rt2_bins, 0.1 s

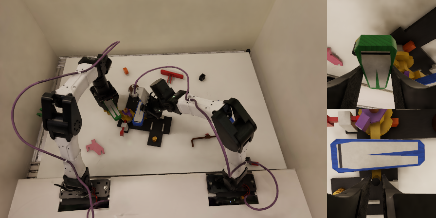R 305 39 87, 18 69 -70, 97 -25 0, 16. L 350 212 106, 1 3 -100, 52 -85 -2, 44. Camera -169 -24 945, 51 -1 -86, -4 -100 -1

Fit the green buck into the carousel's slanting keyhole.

0 128 128 128 128 128 128 255 128 128 127 128 128 128 170
